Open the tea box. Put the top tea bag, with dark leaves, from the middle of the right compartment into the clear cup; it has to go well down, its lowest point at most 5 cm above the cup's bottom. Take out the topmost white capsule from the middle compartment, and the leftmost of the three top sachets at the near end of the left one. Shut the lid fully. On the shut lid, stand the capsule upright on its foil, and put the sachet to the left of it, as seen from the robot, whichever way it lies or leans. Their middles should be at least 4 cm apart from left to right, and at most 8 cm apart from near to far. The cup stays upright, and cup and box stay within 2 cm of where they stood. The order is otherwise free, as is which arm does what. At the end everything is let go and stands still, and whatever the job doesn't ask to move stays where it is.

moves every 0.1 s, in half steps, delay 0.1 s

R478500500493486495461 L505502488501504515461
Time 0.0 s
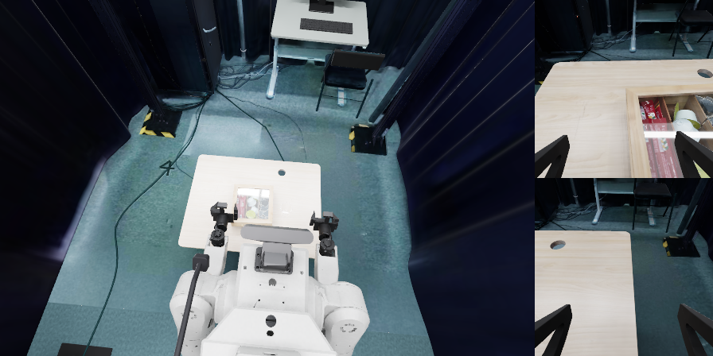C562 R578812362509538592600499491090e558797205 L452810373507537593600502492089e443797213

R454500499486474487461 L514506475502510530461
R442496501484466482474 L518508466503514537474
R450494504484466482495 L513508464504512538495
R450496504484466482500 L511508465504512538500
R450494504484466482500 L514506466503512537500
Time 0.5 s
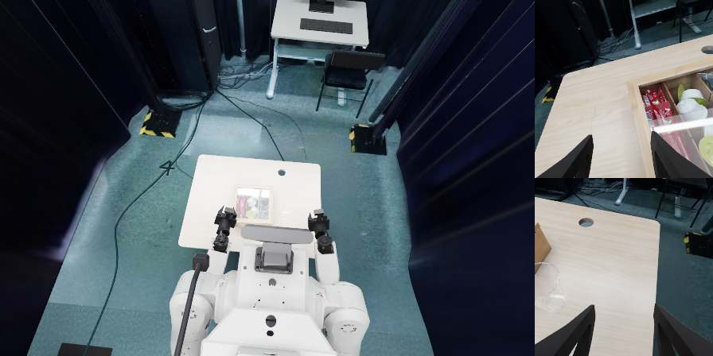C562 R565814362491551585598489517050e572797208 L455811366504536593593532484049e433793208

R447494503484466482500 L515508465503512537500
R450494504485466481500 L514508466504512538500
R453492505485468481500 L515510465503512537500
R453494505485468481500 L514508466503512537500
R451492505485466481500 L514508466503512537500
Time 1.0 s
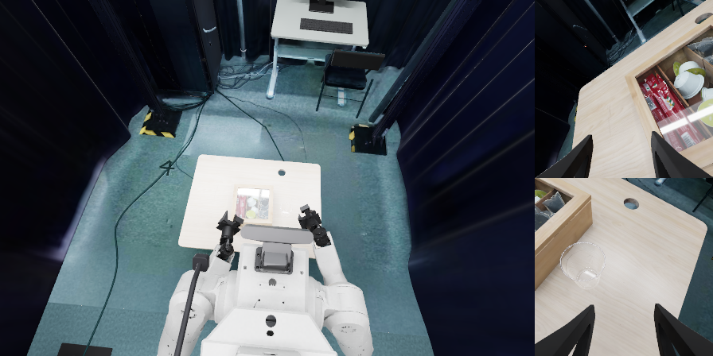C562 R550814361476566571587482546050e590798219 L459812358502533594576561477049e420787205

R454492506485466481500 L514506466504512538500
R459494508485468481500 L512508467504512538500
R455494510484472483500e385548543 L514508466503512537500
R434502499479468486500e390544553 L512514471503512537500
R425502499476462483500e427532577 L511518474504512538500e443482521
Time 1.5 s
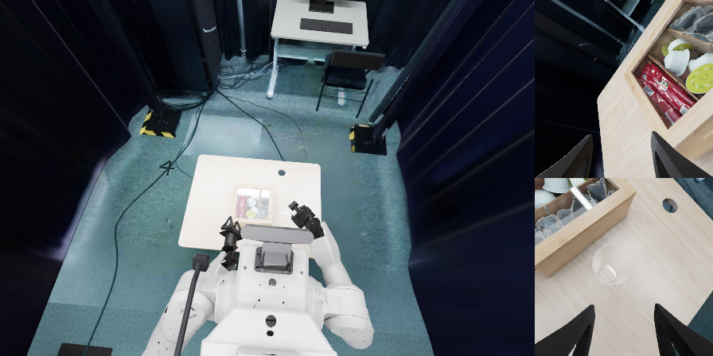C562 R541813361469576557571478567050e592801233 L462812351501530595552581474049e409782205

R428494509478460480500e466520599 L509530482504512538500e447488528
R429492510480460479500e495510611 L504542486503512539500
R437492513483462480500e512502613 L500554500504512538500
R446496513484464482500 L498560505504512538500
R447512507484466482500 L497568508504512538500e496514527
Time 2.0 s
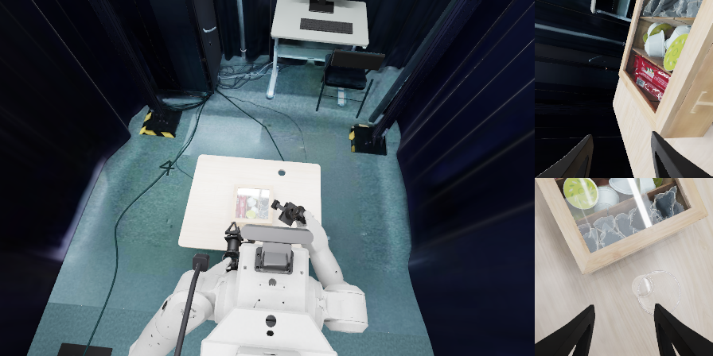C562 R521813360465589529541487590050e584804252 L465822347502526596517595474049e399780210

R447524503485468481500e494494582 L498568510504512538500e505516522
R469518505493480486500e474502541 L501546506502506521500
R462524500493484490500 L503520505
R451534488489480492500 L504500503
R451538489488480490500 L504498503e525506483
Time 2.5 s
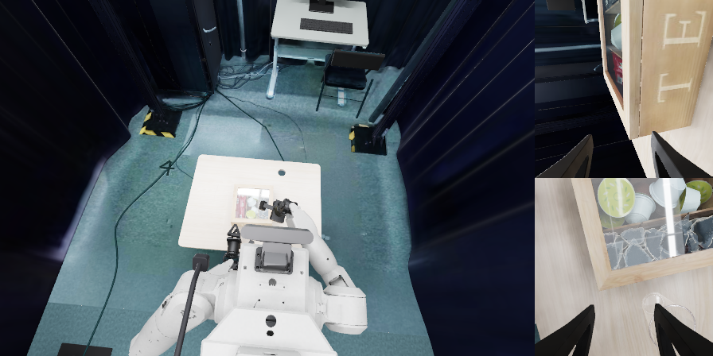C562 R510820358471595512519494598050e582803266 L464832347503526597498597474049e399782214

R477518503496490493500e472504515 Le529506478
R483514502497492495500e471504509 L504502498
R477520494495490496500 L507508492
R474524489493490495500 L499504498
R480518492495492494500 L495500503
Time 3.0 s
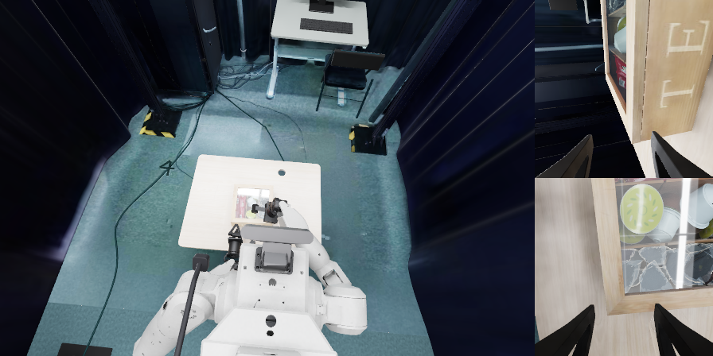C562 R504825357475597504510498600050e577804270 L465831348502525597499597475049e402783212

R487510500498494496500 Le521502484
R489508501498494496500e484502504 Le522502482
R489512497498494496500 L503502496
R486512496498494496500 L505502497
R488512495498496496500
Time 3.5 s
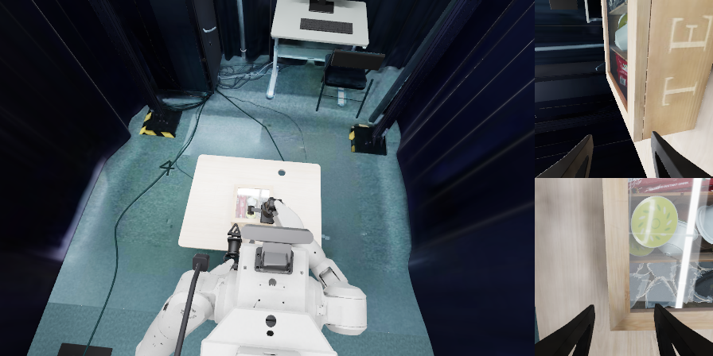C562 R500827357477597501505500600050e575804273 L465831348503525597499597475049e404783210

R494510497498496496500 L497498504
R497504499
hold
hold
hold
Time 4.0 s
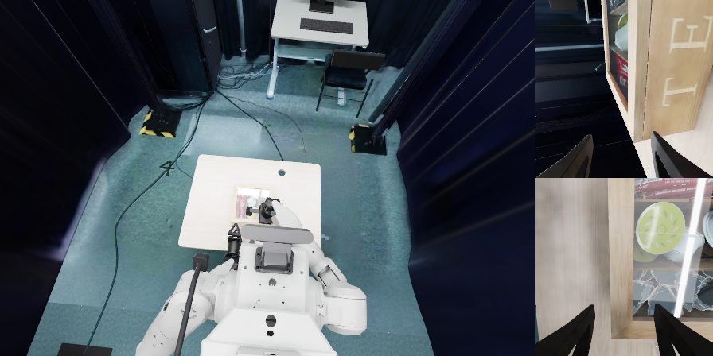C562 R499828357478598500503500600050e574804273 L465831348503525597499597475049e404783210

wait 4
R504506498
R505510497
R507514496
R507510496
R504512498
R501514502
R501512502
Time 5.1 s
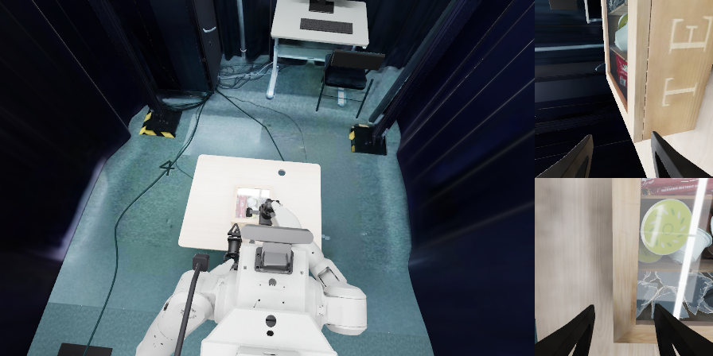C562 R500831356479598500503500600050e574804272 L465831348502525597499597475049e404783210

R500512500
R498512501
R500510500
R498510501
R496512502
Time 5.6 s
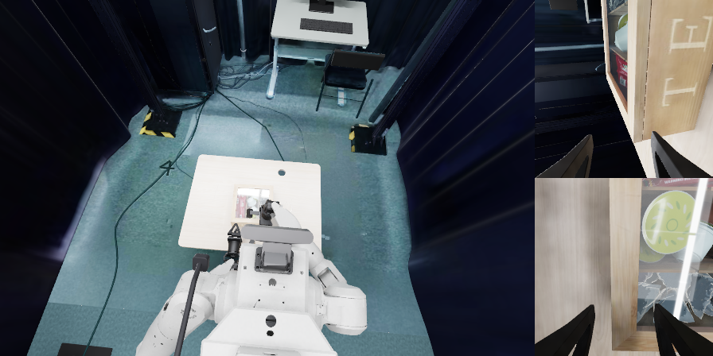C562 R500833356480598500503500600050e574804271 L465831348502525597499597475049e404783210

R496510502
R497510499
R496512502
R496510502e485504490
R498504501e488504490
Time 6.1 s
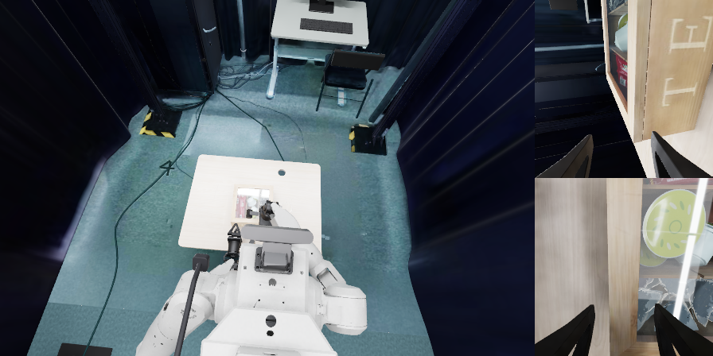C562 R500836356479598500502501600050e573805270 L465831348502525597499597475049e404783210

hold
hold
hold
R500500500501502502495
R500500500500502500495
R500500500500502500492
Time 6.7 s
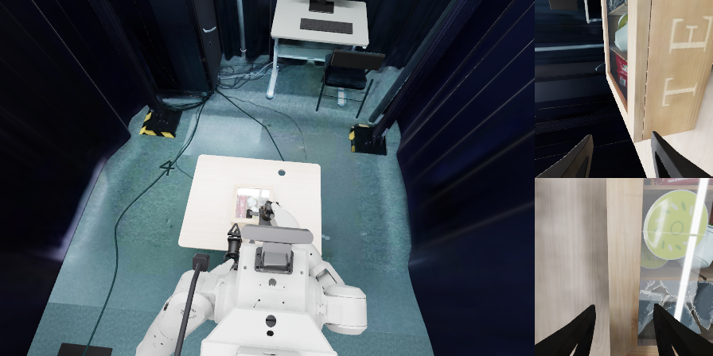C562 R500837356479598500503501600047e571805269 L465831348502525597499597475049e404783210

R498500501500500500492
R498500501500500500492
R498498501500500500492
R500500500500500500492
R500500500500500500492
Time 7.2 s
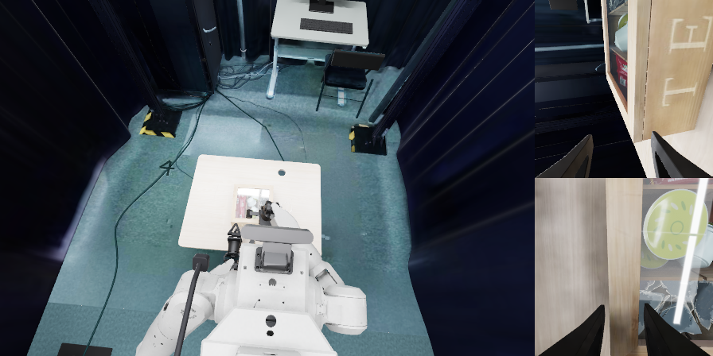C562 R499837356479598500503501600029e571805269 L465831348502525597499597475049e404783210

R500500500500500500492
R500500500500500500492
R500500500500500500492
R500500500500500500495
R500490500496500500495 L512488505
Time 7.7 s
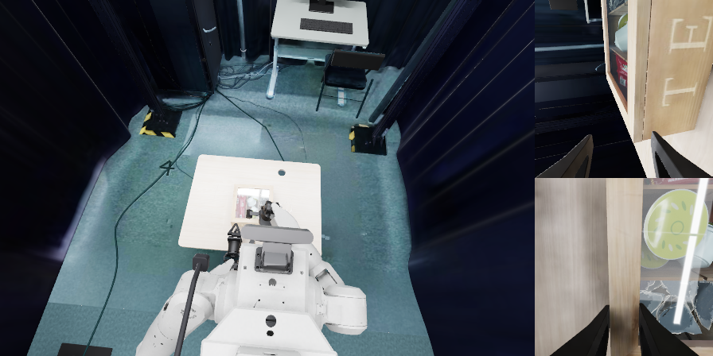C562 R499837356479598500503501600024e572805270 L465831348502525597499597475049e405783210

R501482502494500501506 L526478511
R500468504489500501500 L519480510
R501462506487500500500 L510484511
R501458511487500500500 L500494521e521512500
R511456517488498499500e599440615 L500496534e523518510
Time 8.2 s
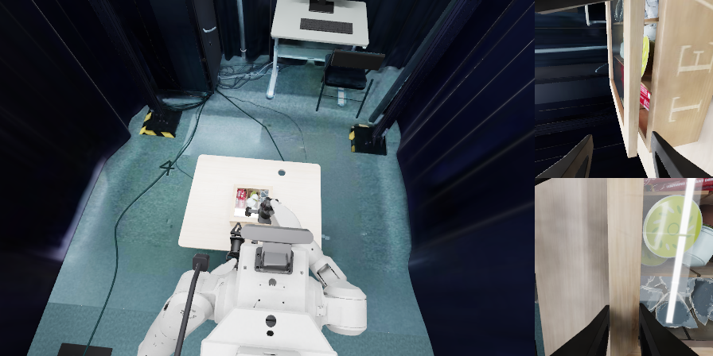C562 R498832355478597493504508600024e575803276 L468828349503525597499597475049e406785211

R515466519493500499500e569454584 L502496551
R515476519e542470550 L503494562
R513488516 L503490557
R510498511 L504488550
R504500507504500498516 L501492529
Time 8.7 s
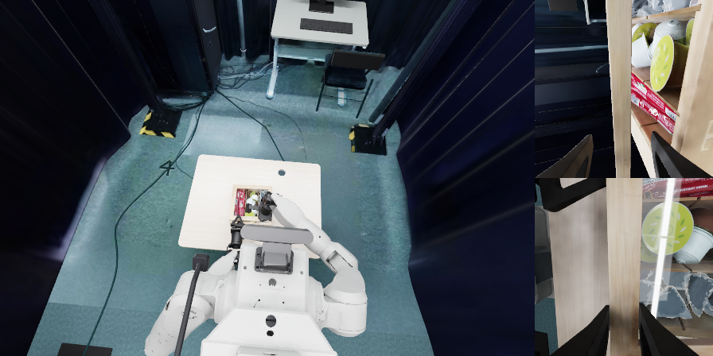C562 R498827356477596486503515599025e587796290 L468827360503525597498597475049e409790217

R504500507504500498516 L500496513
R505498504502500499512
hold
hold
hold
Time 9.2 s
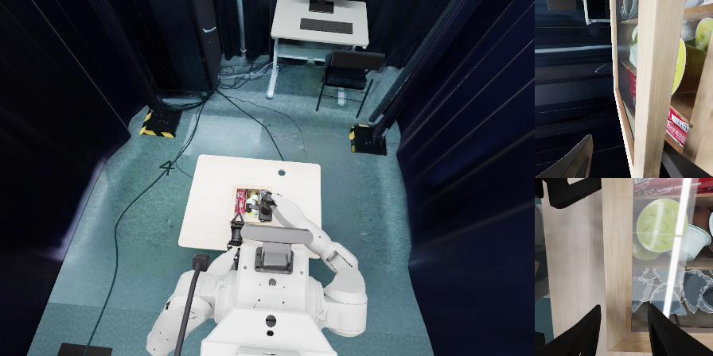C562 R499827357478597488504513599040e588795290 L468828362503526597499597474049e410791219

hold
R525486500
R549470504
R567462508e576464519
R578474520
R582488523 Le510502493
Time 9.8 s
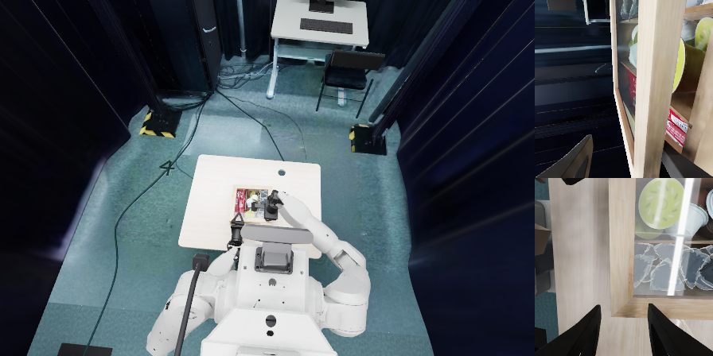C562 R509821358477597488503513599040e597791291 L468828362503526597499597474049e410791219

R579500517 Le510502493
R548506502e549476499
R549506504e553470502 L501500497498500501495
R565498511 L500496500498500501495
R582494527 L500492500500500500492
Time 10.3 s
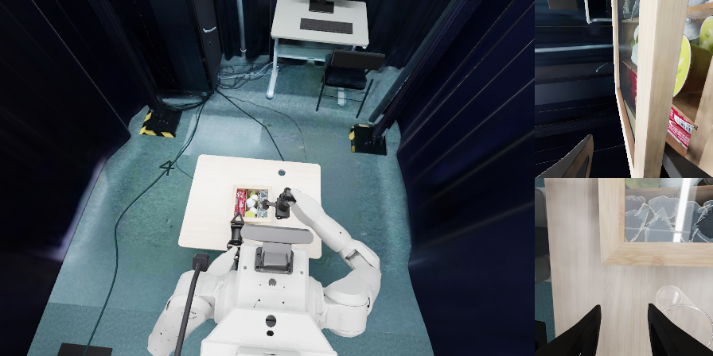C562 R524821361477596487502514599040e609786291 L468828362502526597499597474045e411791219

R558500515 L500492500500500500492
R543506513500502500500e539472502 L500468509496500500492
R545508521503502501500e540470504 L502442517491502500493
R559502535 L501422524494502501495
R550498564513508500500 L499420537492500502500e490510537
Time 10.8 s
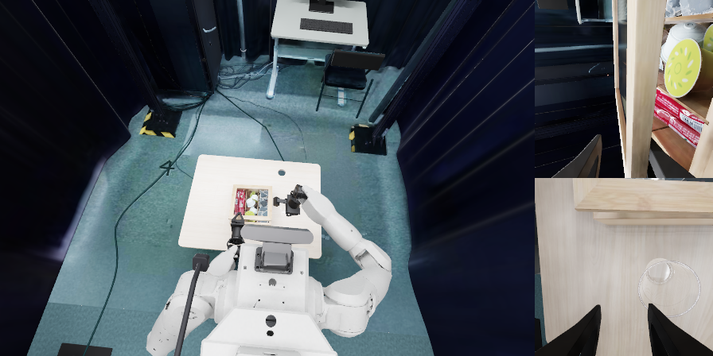C562 R537821367477597490503511599040e617781290 L469820363503532595499595468032e409791222

R519504571517510502500 L499430541487500500500e499516546
R500510572516510505500e482506516 L498428544485500501500
R489510540507506505500e485504515 L499444532494500501500
R494504514 L501444540489500501500
R496498502 L501450545478500500500e513526577
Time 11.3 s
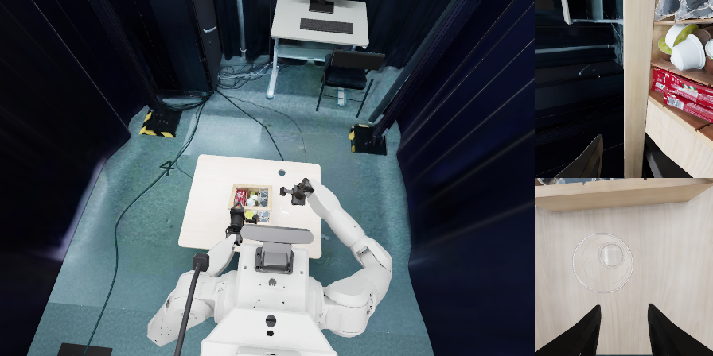C562 R541822380475597502510501599040e617780292 L469809370502544590499590456032e407794232

R496500500 L500446547480500501500e519526578
R496500500 L498426564488500502500
L503442562476500501500
L503454553479500500500e518516603
L503446566479500500500e523512621
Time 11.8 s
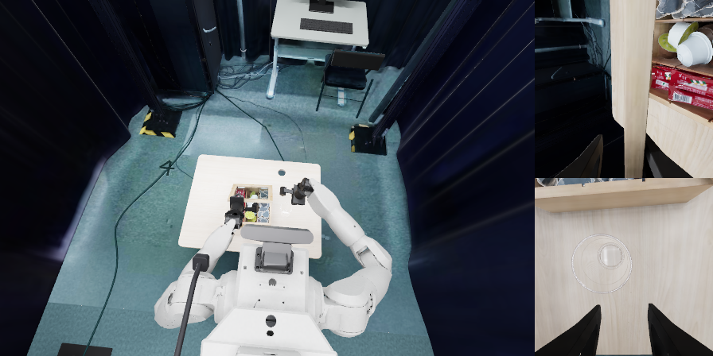C562 R541822380475597502510501599040e617780292 L469799380502563577497577437032e410798253

L504450572475500500500
L503458562480500501500e520500616
L503458571476500501500e522492628
L504460577471500501500
L503466566478500500500e516480616
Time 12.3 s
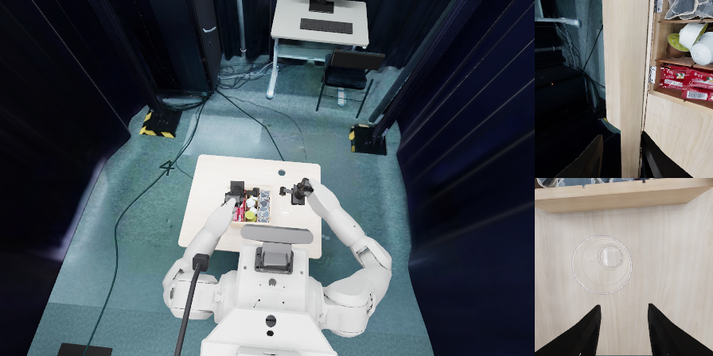C562 R540822380475597502510501599040e616780292 L469792392501577563497563423032e414798278

L502470573475500500500e516470625
L502472580471500501500
L500478568476500501500e507460609
R471504506500506496500 L503482566476500501500e504456602
R442508510499514494500 L501486563476500501500
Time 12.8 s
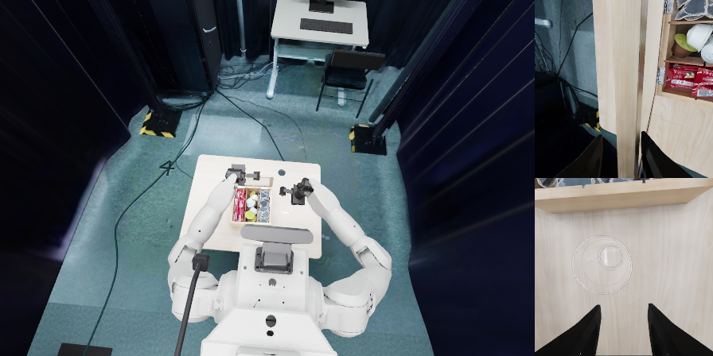C562 R540822381476597502512501599040e615781292 L470789405502588548497548412032e416792300

R421508512500514496500 L494488562477498503500
R415506511499512498500 L497492558478498500500e467426592
R423508513498514496500 L500494556476500501500
R426508514498514496500 L482494561475496504500e450400594
R414518509498516496500e337580470 L477496573473496505500e471398595
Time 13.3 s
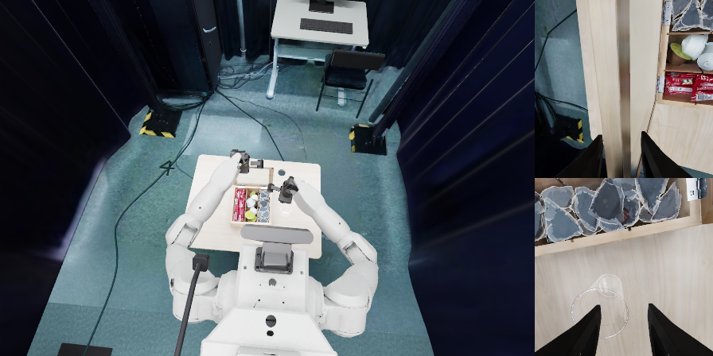C562 R525822386481598507525498597040e599787297 L473790417502596527495528404032e414778321

R399538492494516497500e328574464 L484496576472496503500e488400594
R399540492494518497500e321564461 L487498575471496501500e504408588
R420528494495514498500e356546467 L489496557479496502500e501424567
R430528496496512500500e377534472 L488490538489496501500e492440545
R437530492496510500500e398524474 L488484520
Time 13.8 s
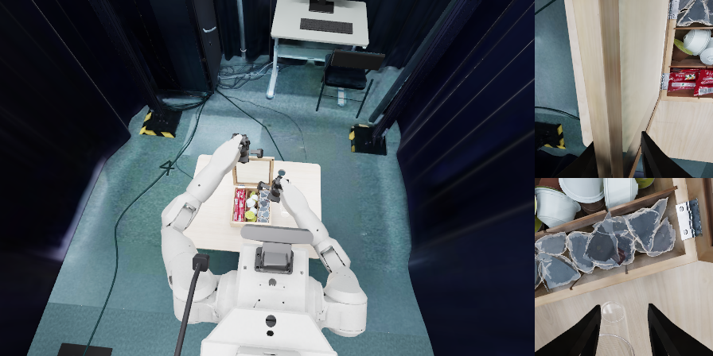C562 R512827387485599507535499594040e575797293 L473792428500599511496511401032e411763335

R447530489496506500500 L488488507
R463522490 L493498499
R481516499499504498500e447508480 Le476468510
R490512503e441510477 Le473462512
R478514493 L491494500
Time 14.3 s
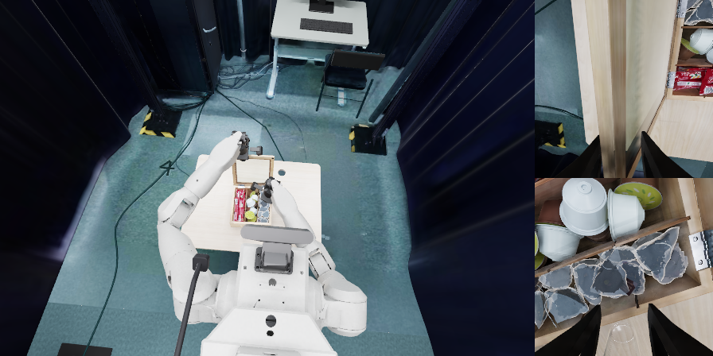C562 R506831388487599507540499592040e560800289 L472792428500599511496511401032e409758337

R467516484495500503500 L490486512
R482512496e452504482 Le481470510
R488510499e444504480 L505510493e478466509
R486508494 L497504495
R479508486 L494494505
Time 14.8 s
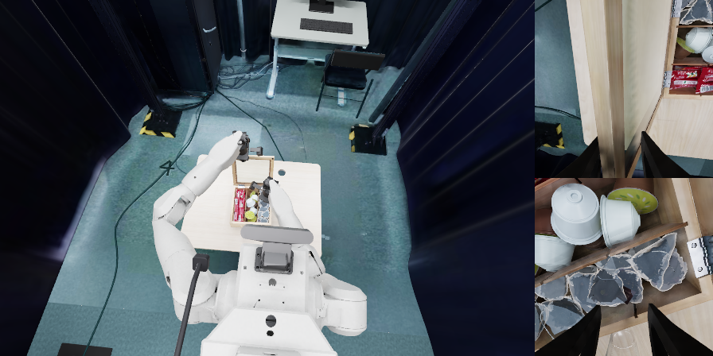C562 R501833387486599506541500591040e549801286 L472791429500599511496511401032e405753339

R495504496
L502504499
L501504497
hold
hold
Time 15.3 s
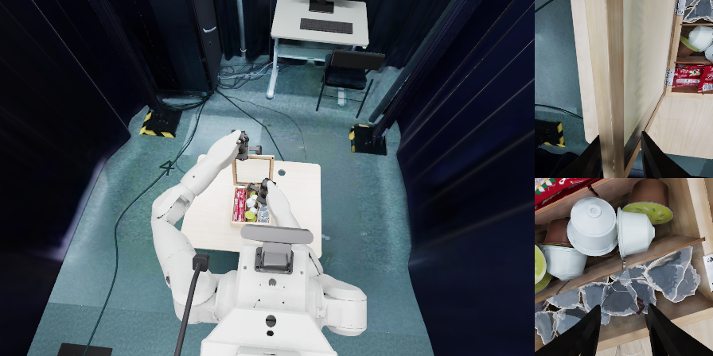C562 R500834386486599505540501591040e547801285 L471790429500599512497512401032e405752339

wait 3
R499506498
R497512495
R495514496e470502482
R495510496e465502480
R487510493
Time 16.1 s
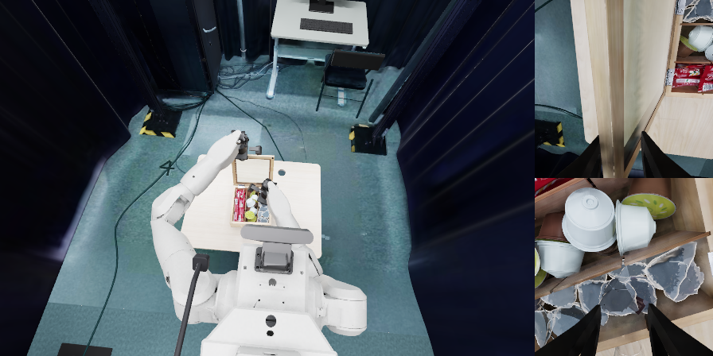C562 R503837386487599505541500591040e546801284 L471790429500599512497512401032e404752339

R479510491
R488512495
R494510497e477500487
R494510497e476500488
R490512498
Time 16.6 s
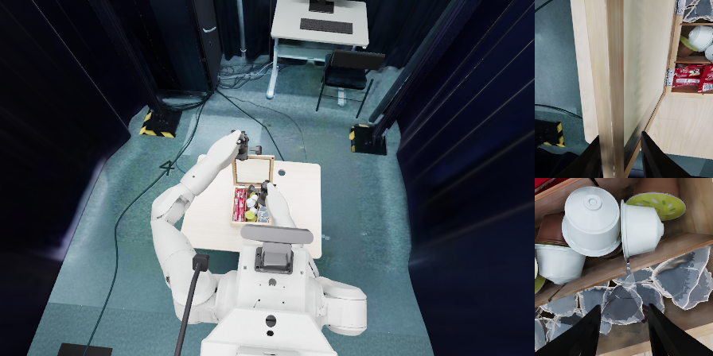C562 R500839385487599505541501591040e542801281 L471790429500599512497512401032e404752339

R493510499
R495510498
R496512500
R496510500
R495510498
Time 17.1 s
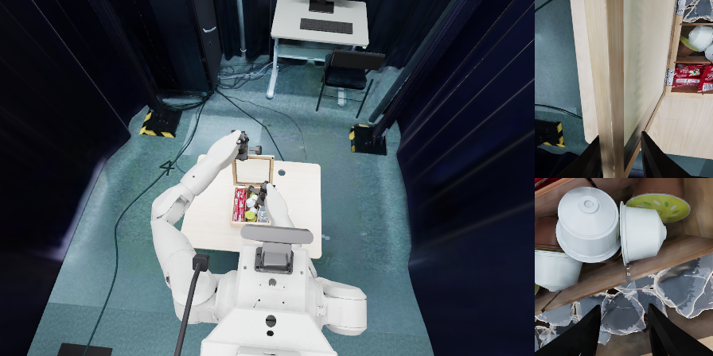C562 R500842385487599505540501592040e540801281 L471790429500599512497512401032e404752339

R494512501
R494508501
R496510500
R496512500
R496510500
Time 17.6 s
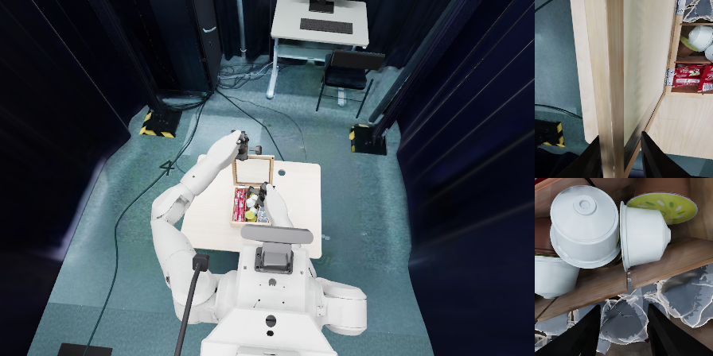C562 R499844386487599505540501592040e539801280 L471790429500599512497512401032e404752339

R495504498
R497500499
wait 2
R497500499502502499495
R497500499500500500495
R499502498500500500495
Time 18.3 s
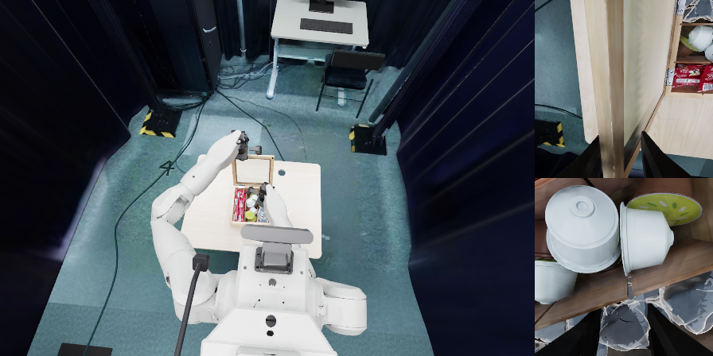C562 R499845386487599506541500591036e539801280 L471790429500599512497512401032e404752339

R500500500500500500495
R500500500500500500495
R500500500500500500495
R500500500500500500507
hold
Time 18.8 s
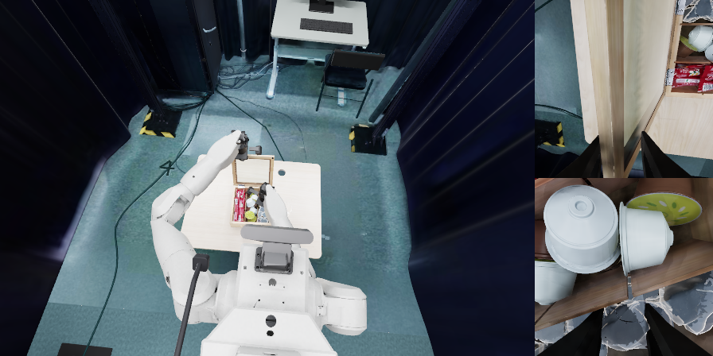C562 R499845385487599505541500591034e539801280 L471790429500599512497512401032e404752339

R500488500
R500476500
R507436501505496509500
R513402502508490516500
R536404499512490523500
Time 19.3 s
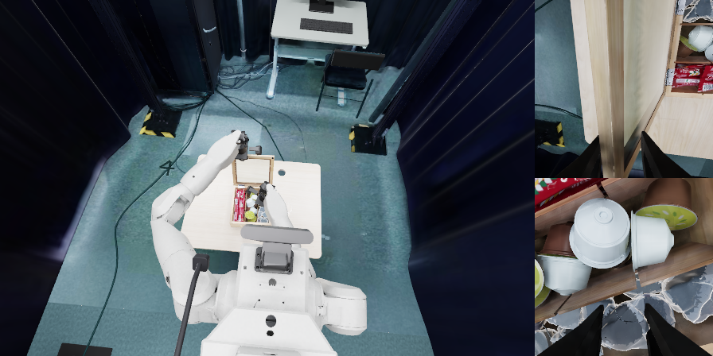C562 R497834384480598506537502593034e541802278 L471790429500599512497512401032e404752339

R555426498513496525500
R571464485513502525500e560520455
R571492472512502527500e565522439
R562510472508502519500
R569510477508506516500
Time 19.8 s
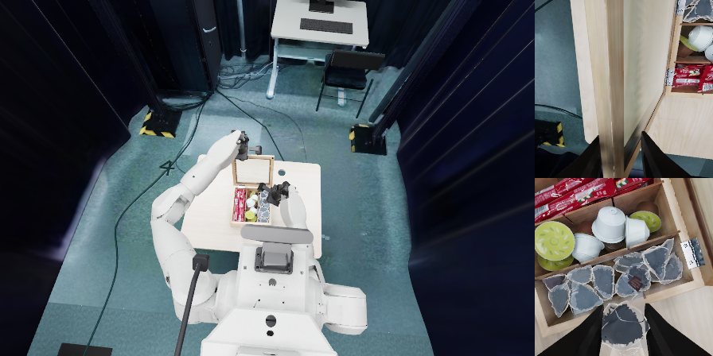C562 R513823382458589516536501593034e551805271 L471790429500599512497512401032e404752339

R561500475510504524500e549512443
R548494479509502522500e553508454
R565506477508502516500
R566504484509504518500
R551500478509504522500e533504451
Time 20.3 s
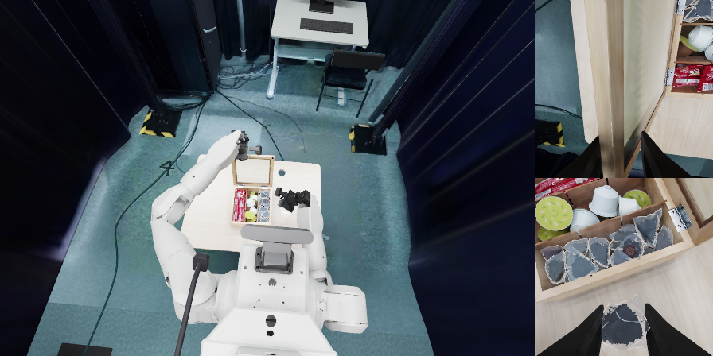C562 R526822378442578524539500592034e560807260 L471790429500599512497512401032e404752339

R525504483504502512500e536502470
R526504484504500507500
R532500492505502506500
R529496494506502511500
R520502492502502508500e522500482
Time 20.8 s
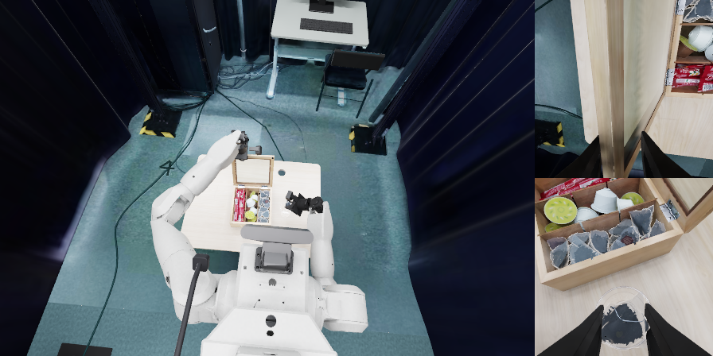C562 R533822375434570528540500592034e564807254 L471790429500599512497512401032e404752339

R514502493504502507500e526498484
R519502492502502504500
R523504492502502504500
R518500495503500505500
R516500496503500505500
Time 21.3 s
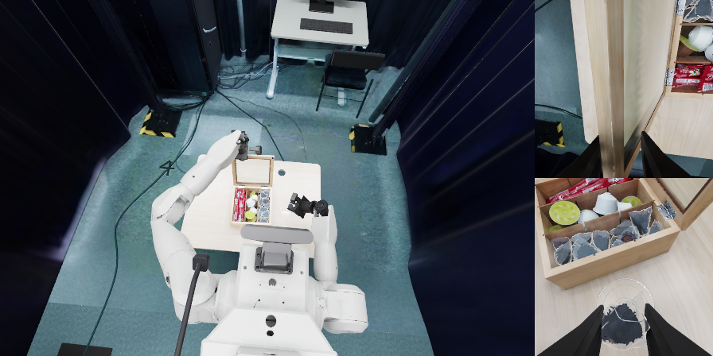C562 R535822373430565530541501591034e566807251 L471790429500599512497512401032e404752339

R510500497
R506502499e513498495
Re514498497
R504502500
R503502501
